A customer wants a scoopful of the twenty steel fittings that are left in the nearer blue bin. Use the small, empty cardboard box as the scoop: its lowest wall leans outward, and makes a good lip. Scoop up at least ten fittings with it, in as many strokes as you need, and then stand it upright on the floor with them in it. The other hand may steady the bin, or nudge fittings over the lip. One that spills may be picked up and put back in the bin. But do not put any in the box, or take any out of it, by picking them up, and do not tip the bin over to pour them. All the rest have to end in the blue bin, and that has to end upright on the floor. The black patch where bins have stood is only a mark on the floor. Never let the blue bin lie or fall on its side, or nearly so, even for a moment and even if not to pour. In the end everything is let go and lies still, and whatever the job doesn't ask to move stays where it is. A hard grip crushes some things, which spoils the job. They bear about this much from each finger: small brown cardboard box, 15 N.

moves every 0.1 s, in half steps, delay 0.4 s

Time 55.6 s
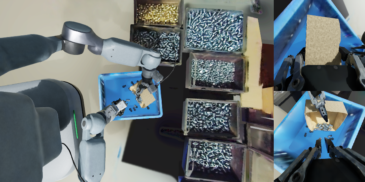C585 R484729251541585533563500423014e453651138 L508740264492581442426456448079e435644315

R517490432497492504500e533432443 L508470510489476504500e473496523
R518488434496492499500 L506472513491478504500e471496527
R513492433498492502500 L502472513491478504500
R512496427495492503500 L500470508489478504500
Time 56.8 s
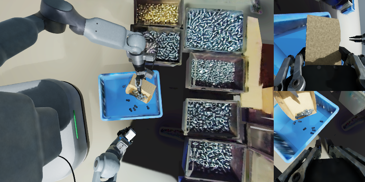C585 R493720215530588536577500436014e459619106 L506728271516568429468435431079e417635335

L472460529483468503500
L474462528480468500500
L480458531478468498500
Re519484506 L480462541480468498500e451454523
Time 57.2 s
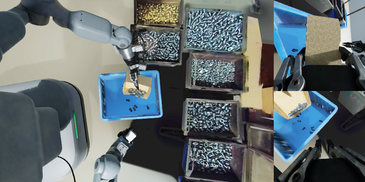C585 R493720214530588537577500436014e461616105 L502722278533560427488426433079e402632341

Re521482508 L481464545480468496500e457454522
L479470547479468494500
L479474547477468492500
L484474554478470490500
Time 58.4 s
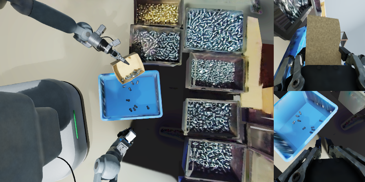C585 R493720214530588537577500436014e465613106 L487708306582524449514404476079e374618348

L445490545485474481500e456534463
Re513490505 L459494533488480486500e464530467
Re513490507 L457494535491480484500
L450488541490478480500
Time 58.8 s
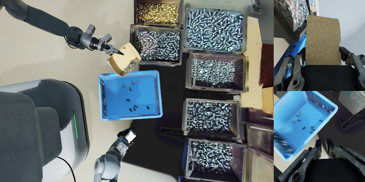C585 R493720214530588536577500436014e465613107 L480705317593509465507400493079e368621344

L449496535491480484500
L449498535491480484500
L446490541489478482500e464542442
L449496535489480484500e463540438
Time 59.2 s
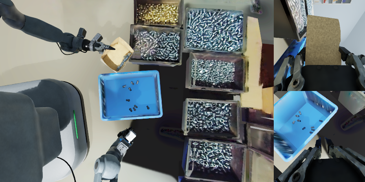C585 R493720214530588536577500436014e467611107 L469705323598496479496400502079e361627337

L444494540491478484500
L443492544492478480500
Re509492504 L446496539491480482500e450570352
Re509492504 L468524553501480504500
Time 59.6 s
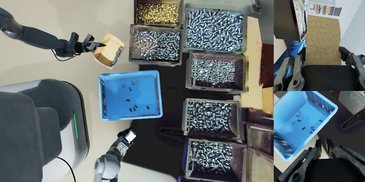C585 R493720214530588536577500436014e467611107 L457706328599485493485402509079e355635327

L490546565514486523500e488500486
L505524540511496516500
L507532526509498516500
L509550526514498525500
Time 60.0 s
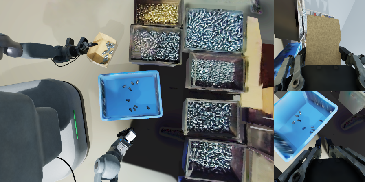C585 R493720214530588537577500436014e468611108 L448708331597477504477404514079e348645308

L507532526511498518500
L509526526509500516500
L511548529512500525500
L509530526511500516500e500500502
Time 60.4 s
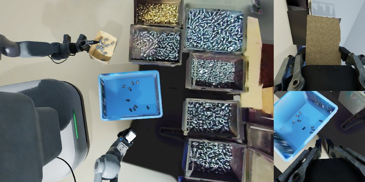C585 R493720214530588536577500436014e468610108 L447719338600494506494400506079e346644307

L510528524511498516500e500502498
L511544530512496523500
Re507492503 L512528523507500516500
Re509492504 L513520519506500509500
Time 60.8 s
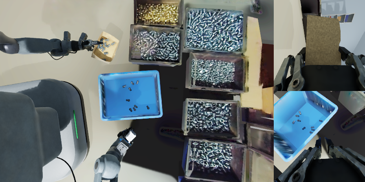C585 R493720214530588536577500436014e468610108 L448729342599511506511401498079e346643309

L514526515506500509500
L512528512506500509500
L512516512505498505500
L512508510
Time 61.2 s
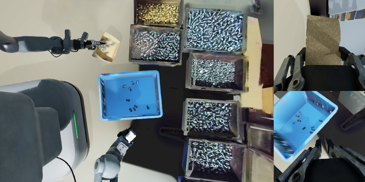C585 R493720214530588537577500436014e469610108 L448738346597525507526404492079e346642310

L511508506
L509508504
L509508506502500498500
L511506506
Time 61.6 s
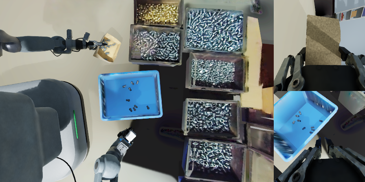C585 R493720214530588536577500436014e469609108 L448744347594532508532406489079e348644310

L511504506500500498500
L511504504500498500500
L509500504
L509494504
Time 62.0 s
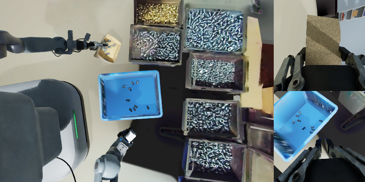C585 R493720214530588536577500436014e469609108 L448748347594532508533406488079e351646310

L507494503
L507494503
L507494503
L507494503
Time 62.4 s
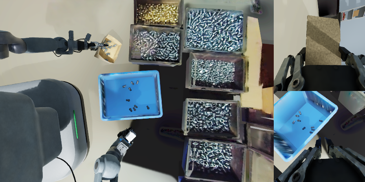C585 R493720214530588536577500436014e469609108 L449749348594533509534407489079e352646310

L508494501
L506494503
L504494503
L504496503
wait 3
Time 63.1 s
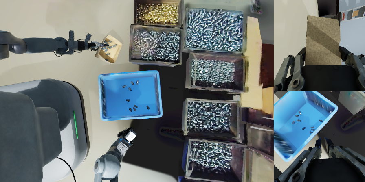C585 R493720214530588536577500436014e469609108 L450749348594533509534407489079e352647310

hold
L500510500508500514514
L500522500513500529512
L492518499514502533509
L486514499512502533500
L475512505512502533500
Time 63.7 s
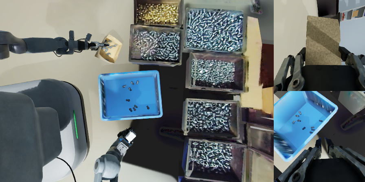C585 R493720214530588536577500436014e469609108 L450750348593534510535407488081e351646310

L468508508513502531500
L457504512508502522500
L449502513504502513500
L439488519503502507500
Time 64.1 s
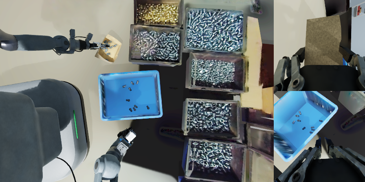C585 R493720214530588536577500436014e469609108 L447754349583554514556420479091e344639312

L437472521
L448438517e451438501
L459410511e443420500
L481436505
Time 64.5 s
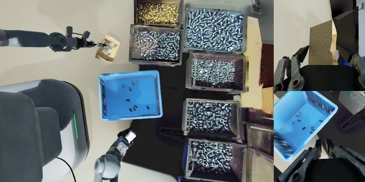C585 R493720214530588536577500436014e469609108 L439754353575564517566429475091e339632315

L493480497
L495504493
L493506497
L492506499
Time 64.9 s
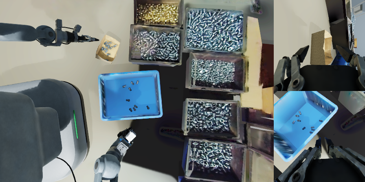C585 R493720214530588536577500436014e469609108 L431741356575564517566429474091e331621316

L490506498
L494506499
L496504499
hold
